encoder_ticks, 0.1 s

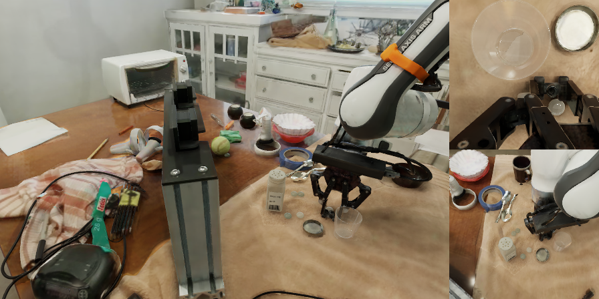R joints -7 11 1 -148 32 154 55, 428 -17 16, 0 24 -97, 100 1 0, 35. Camera 380 542 491, 46 -73 -51, -85 -53 -1
1969,2172,2063,364,2408,3798,2670,35

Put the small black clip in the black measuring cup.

1973,2150,2054,359,2385,3780,2691,0
